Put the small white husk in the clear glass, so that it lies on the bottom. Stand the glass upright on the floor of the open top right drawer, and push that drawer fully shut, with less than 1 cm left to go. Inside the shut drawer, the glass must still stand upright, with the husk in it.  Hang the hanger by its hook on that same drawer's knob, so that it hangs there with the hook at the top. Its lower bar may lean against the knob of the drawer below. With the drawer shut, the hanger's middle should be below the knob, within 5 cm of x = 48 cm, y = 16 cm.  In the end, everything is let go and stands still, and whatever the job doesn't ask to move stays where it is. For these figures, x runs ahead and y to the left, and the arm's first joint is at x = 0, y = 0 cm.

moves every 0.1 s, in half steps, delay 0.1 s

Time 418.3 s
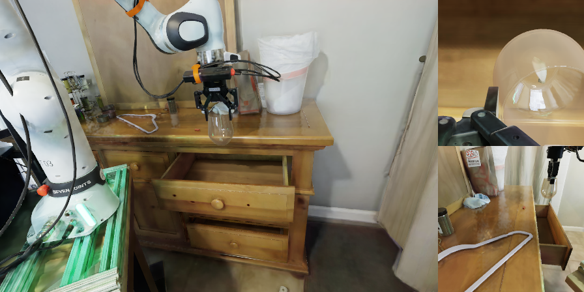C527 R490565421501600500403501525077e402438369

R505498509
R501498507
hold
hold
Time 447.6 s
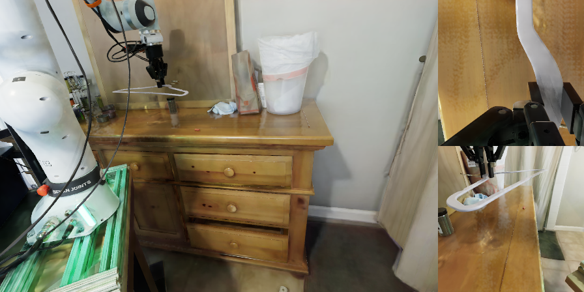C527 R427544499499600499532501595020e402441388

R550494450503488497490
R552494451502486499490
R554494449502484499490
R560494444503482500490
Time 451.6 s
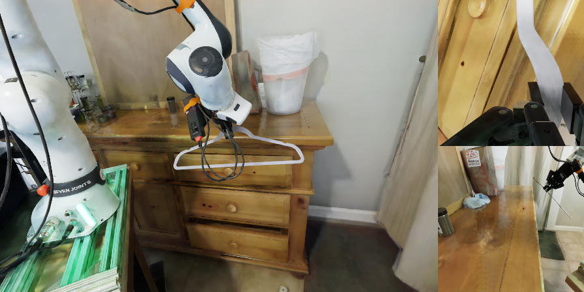C527 R497576423510572568483433573020e414441372

R518562475523500496490
R518570472523500496490
R521574475526500497490
R522580473530500495490
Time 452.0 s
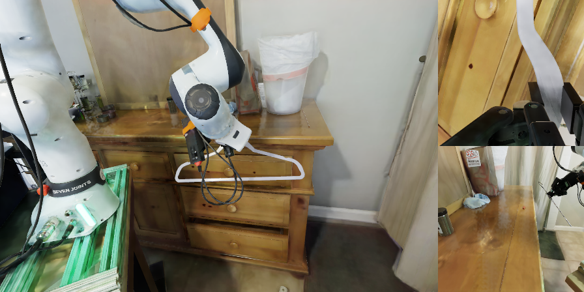C527 R496585417513563576484425565020e424444373

R526570478524500498490
R528582484523500496490
R528590492526500497490
R524600498527500495490
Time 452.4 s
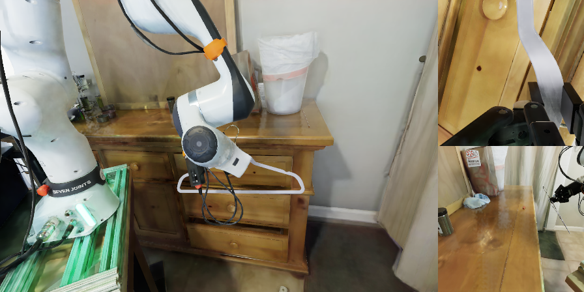C527 R496594412516554583484419556020e437451373

R523586499523500496490
R522594508520500496490
R521598519520500496490
R520604530522498495490
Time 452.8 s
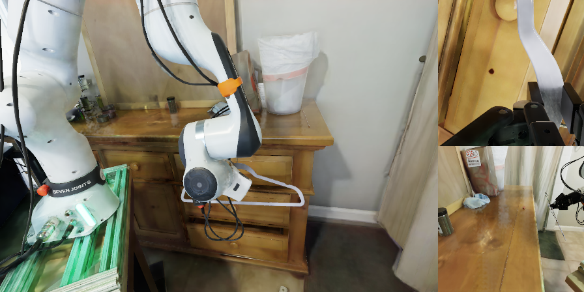C527 R497605410520545587484414548020e451462372

R516586528519498497490
R516592531519498497490
R516594534520500496490
R517600538522500495490
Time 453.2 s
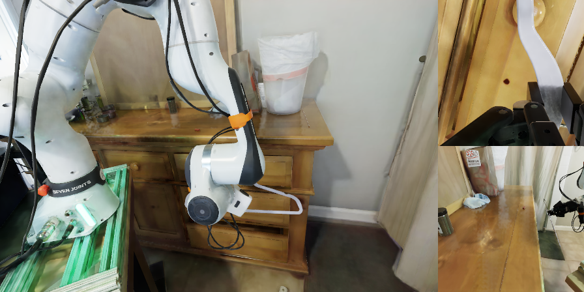C527 R497617413521539590483411543020e461474372

R513584534520500496490
R511590535520500496490
R513592537523500496490
R514594541525500495490
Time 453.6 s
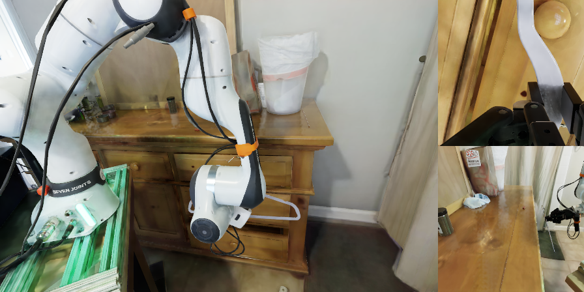C527 R498628416523533592482409537020e469488370

R513584537522500495490
R515568542517500496490
R517548548513500497490
R521532553512500498490
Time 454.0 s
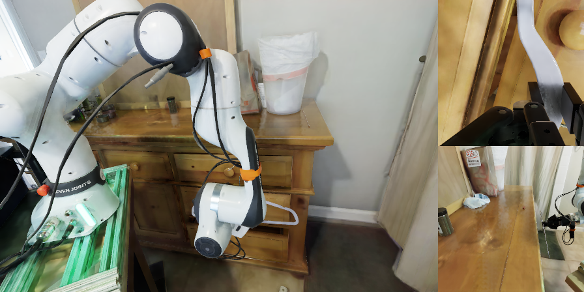C527 R498638420524526593481407531020e473501369

R520522551512498498490
R517520545509498498490
R512520539507498499490
R508522535506498500490
